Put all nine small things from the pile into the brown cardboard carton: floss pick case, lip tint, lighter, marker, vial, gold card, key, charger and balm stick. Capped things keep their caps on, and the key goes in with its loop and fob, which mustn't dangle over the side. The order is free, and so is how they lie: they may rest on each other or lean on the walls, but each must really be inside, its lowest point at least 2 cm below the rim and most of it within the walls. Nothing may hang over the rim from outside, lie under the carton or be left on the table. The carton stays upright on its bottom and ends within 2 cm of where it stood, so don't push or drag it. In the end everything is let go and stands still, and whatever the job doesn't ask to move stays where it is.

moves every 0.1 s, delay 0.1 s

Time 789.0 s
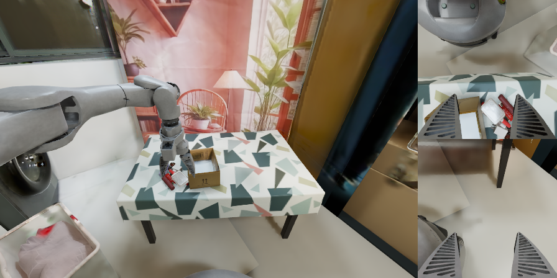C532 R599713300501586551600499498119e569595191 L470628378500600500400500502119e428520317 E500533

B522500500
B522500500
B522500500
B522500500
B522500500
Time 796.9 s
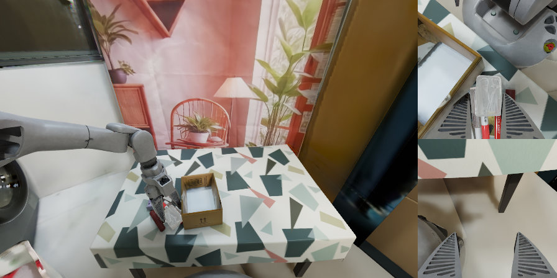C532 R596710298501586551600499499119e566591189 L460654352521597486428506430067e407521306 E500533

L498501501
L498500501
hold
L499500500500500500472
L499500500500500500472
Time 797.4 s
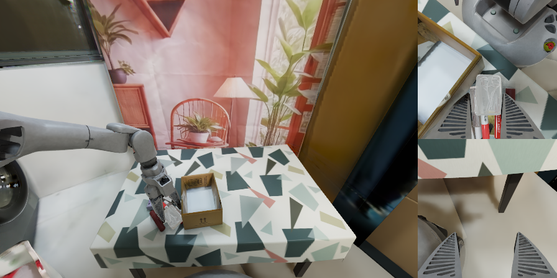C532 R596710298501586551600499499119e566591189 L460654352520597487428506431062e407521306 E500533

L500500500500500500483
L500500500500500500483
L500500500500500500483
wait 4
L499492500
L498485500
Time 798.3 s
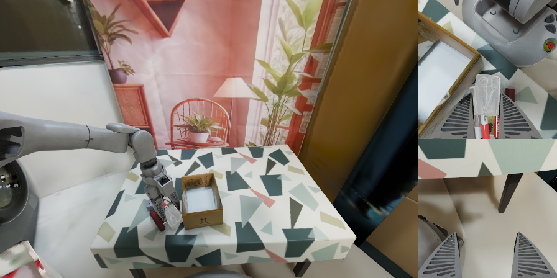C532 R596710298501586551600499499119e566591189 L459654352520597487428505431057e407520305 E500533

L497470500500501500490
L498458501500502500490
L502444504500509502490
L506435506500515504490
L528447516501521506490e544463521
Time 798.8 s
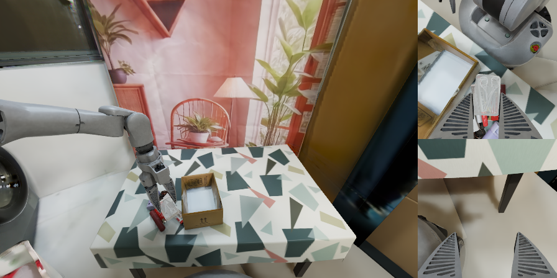C532 R596710298501586551600499499119e566591189 L458636352516597484422502437057e407513304 E500533

L546463524502525507490e570471533
L559482530503527508490
L563498529502527508490
L551529517501524507490
L538551509501521506490e577536511
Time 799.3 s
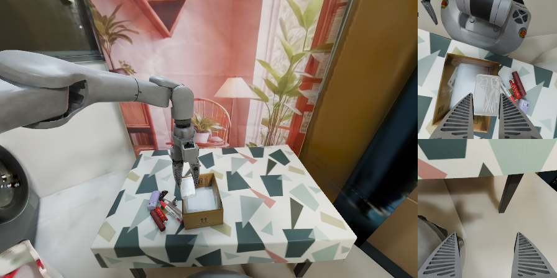C532 R596710298501586551600499499119e566591189 L479625364497599485404493473057e437508316 E500533

L519556499500512503490e553532505
L509548496500506501490
L502534497
L501524496
L500518496
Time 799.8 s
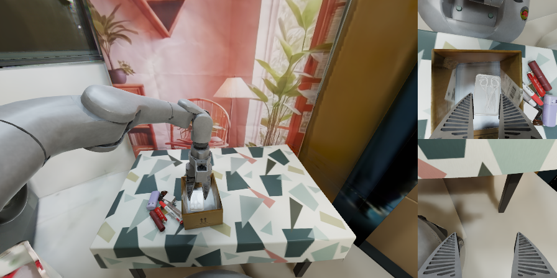C532 R596710298501586551600499499119e566591189 L485647365491599487401489487056e458522318 E500533

L500516497e510505499
L500509498e509501499
L505501500
L505498500
L503499500
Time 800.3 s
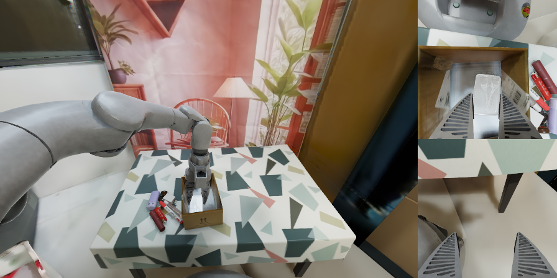C532 R596710298501586551600499499119e566591189 L484652364490599486401489488056e460525318 E500533

L503499500
L503499499
L502499500
hold
hold
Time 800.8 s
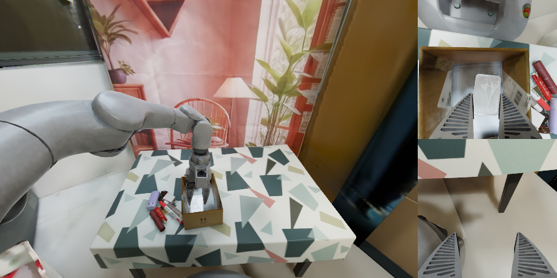C532 R596710298501586551600499499119e566591189 L485652364491599486401489488056e461525318 E500533

hold
hold
L500500499500500500514
L500500500500500500510
L500500501501500500509
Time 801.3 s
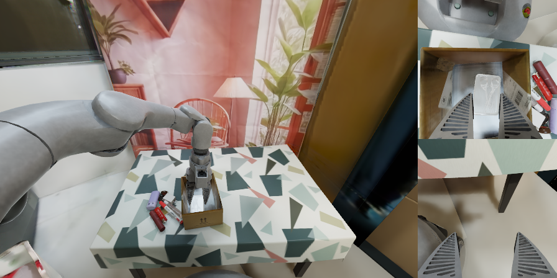C532 R596710298501586551600499499119e566591189 L485652364491599486401489488061e461524318 E500533

hold
L498500501
L498501501
L499492501
L501484501
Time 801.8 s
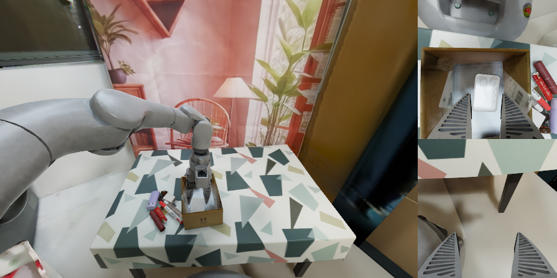C532 R596710298501586551600499499119e566591189 L485651364491599487401489488065e460523318 E500533

L503467503
L505454504
L490447506502501498500
L474447506503503498500e476448492
L452465506504503498500e467455490
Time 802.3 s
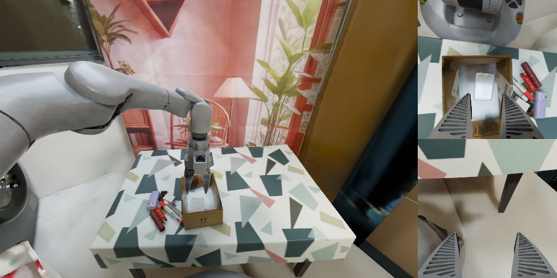C532 R596710298501586551600499499119e566591189 L483634365491599488401490489065e454511317 E500533

L443480506505503497500
L434493503504503497500
L434496501503503496500
L434501500503503496500
L435505499503502496500
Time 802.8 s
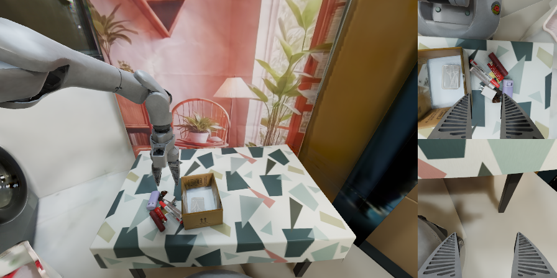C532 R596710298501586551600499499119e566591189 L453628368495600495400495495065e434499313 E500533

L452527498502502496500
L468547497502502497500
L486551495
L497545495500501498500
L503532498e495521503
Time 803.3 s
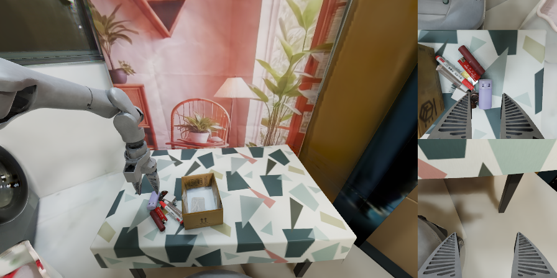C532 R596710298501586551600499499119e566591189 L434643369499600500400499499065e420506311 E500533

L502522498e496515501
L499513496
L499506497
hold
hold
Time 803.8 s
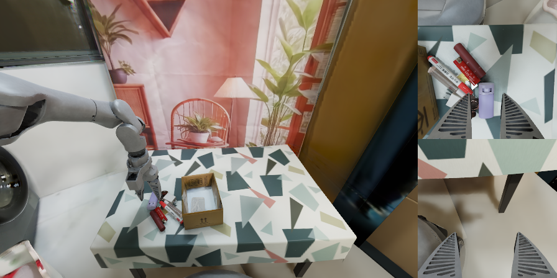C532 R596710298501586551600499499119e566591189 L434650368500600499400500499065e420512312 E500533

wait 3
L501504500501500500483
L501507500501501500483
L500508499500501500492
L500509499
L500509500
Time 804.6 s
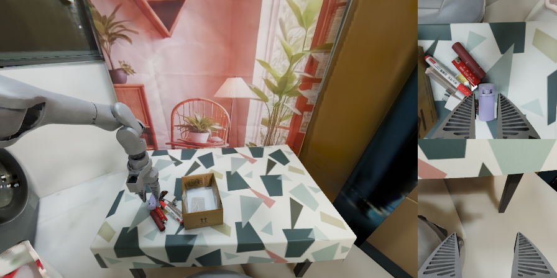C532 R596710298501586551600499499119e566591189 L434653368500600500400500500047e420513312 E500533

L500509501
L500508501
L500509501
L501509501
L501509501
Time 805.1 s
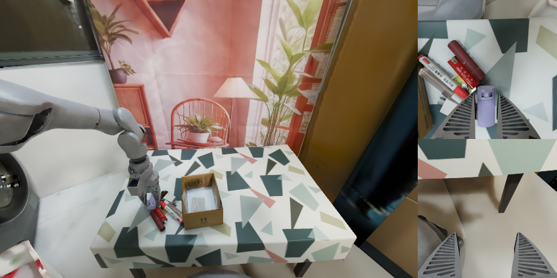C532 R596710298501586551600499499119e566591189 L434657368500600500400500500047e421516313 E500533

L500505501
hold
hold
hold
L501500501500500500475
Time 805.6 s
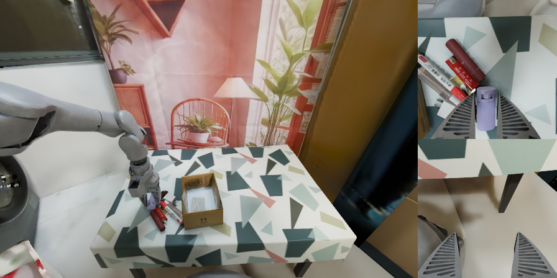C532 R596710298501586551600499499119e566591189 L434659368500600500400500500047e421517313 E500533

L501500500500500500475
L500500500500500500486
L500500500500500500486
L500500500500500500486
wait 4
L500491500
L500483500
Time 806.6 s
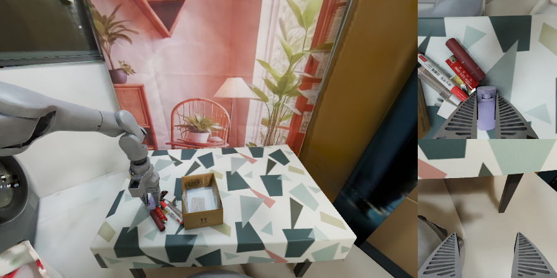C532 R596710298501586551600499499119e566591189 L434659368500600500400500500037e421516313 E500533

L500466500500497499490
L500454500500495499490
L501441501501485498490
L504433502501475497490
L520443508502469496490
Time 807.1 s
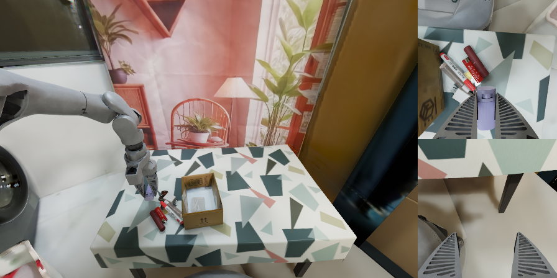C532 R596710298501586551600499499119e566591189 L436639367502600499401502485037e416506309 E500533

L535458512503468496490
L544478510503468497490
L546491509503468497490
L547498508503468497490
L547499507503468498490
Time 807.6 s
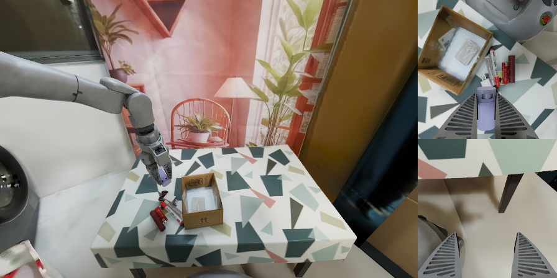C532 R596710298501586551600499499119e566591189 L455625372508599507425510434037e414495304 E500533

L548500507503468499490
L548502506503468499490
L549505504503468499490e533510519
L550507504503469500490e540517521
L545527502502469501490
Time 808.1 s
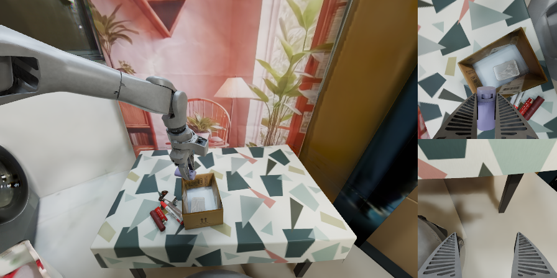C532 R596710298501586551600499499119e566591189 L481623377506598518474519405037e427496310 E500533

L540545504502469501490
L523561499500477501490
L508568495499486502490
L501553495498493501490
L502537495498498500490
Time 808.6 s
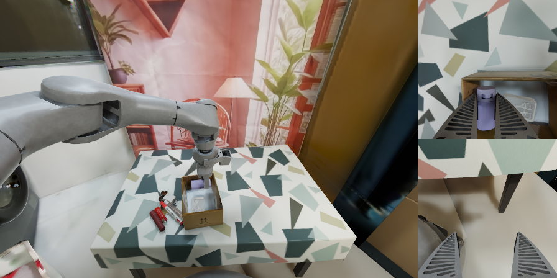C532 R596710298501586551600499499119e566591189 L494644381497597523512523404037e444515318 E500533

L502523498e512507501
L502518500e512503501
L504506503
L503501502
hold
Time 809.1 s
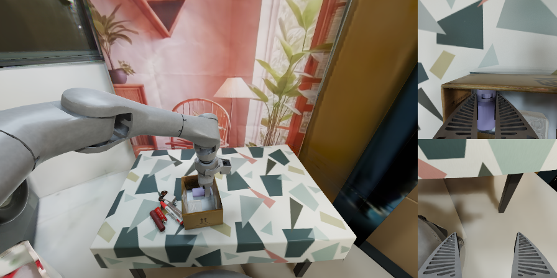C532 R596710298501586551600499499119e566591189 L495653380497598522513522403037e449520319 E500533

hold
hold
hold
L500500500500500500514
L500500500500500500510
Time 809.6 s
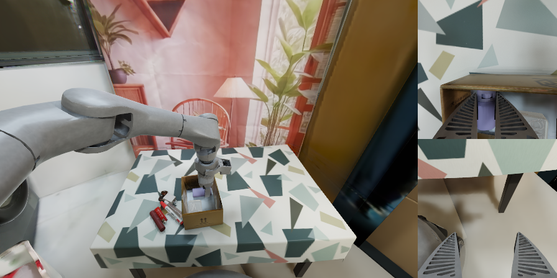C532 R596710298501586551600499499119e566591189 L495653380497598522513522403038e449520319 E500533

L500500500500500500508
hold
hold
hold
L500492500
L500484500
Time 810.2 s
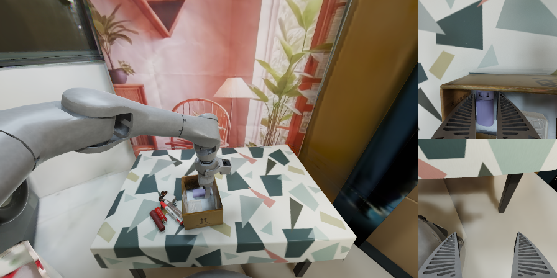C532 R596710298501586551600499499119e566591189 L495653380497598522513522403046e448519319 E500533

L498468498499502500500
L496455496498505500500
L482450487498512500500
L471451479498518500500
L460466468496523500500e450452476
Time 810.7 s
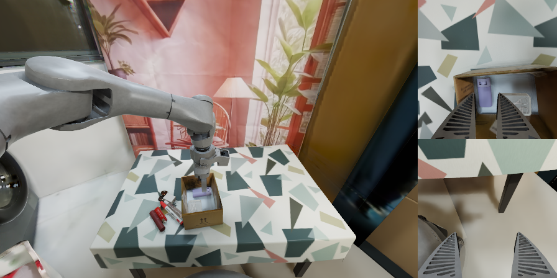C532 R596710298501586551600499499119e566591189 L491637375499598518501518402046e441506316 E500533

L456480464496525500500e450461473
L456488459495527500500
L457491459495527500500
L457495458495527501500
L458499458495527501500
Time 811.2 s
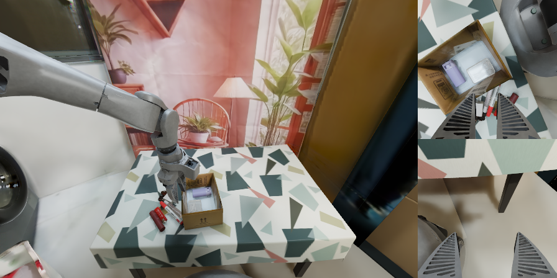C532 R596710298501586551600499499119e566591189 L467632355502600508457508410046e419492305 E500533

L465516464496525501500
L471533471496522502500
L484539482497516502500
L494538491498511501500
L498529496499507501500
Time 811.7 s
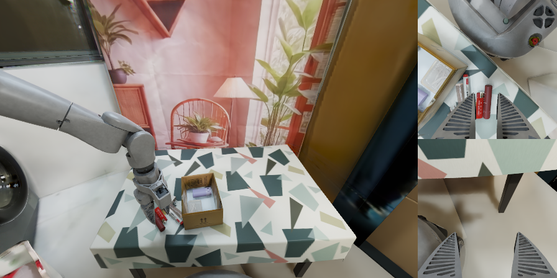C532 R596710298501586551600499499119e566591189 L453644341501600501427501431046e410493301 E500533

L498521496499504501500
L500511499
L500505499
L500501500
hold
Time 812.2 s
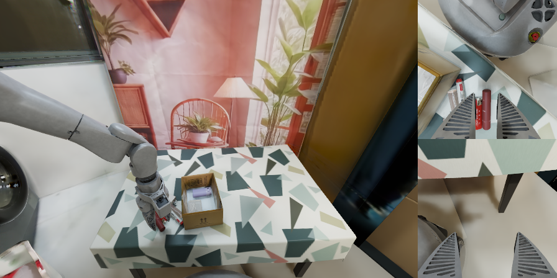C532 R596710298501586551600499499119e566591189 L452651340500600500424500435046e413498304 E500533

hold
L500504501500501500488
L500507500500501500488
L500509500500500500495
L500509500
L500509501
L500509501
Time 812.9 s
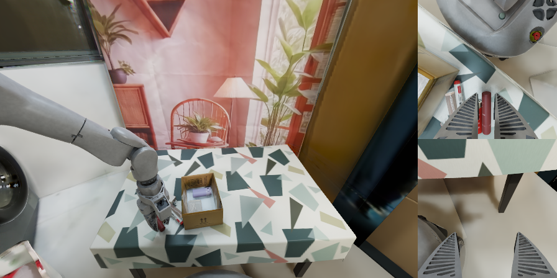C532 R596710298501586551600499499119e566591189 L452654340500600500424500435034e413500305 E500533

L500509501
L499509501
L499509501
L499509501
L500506501
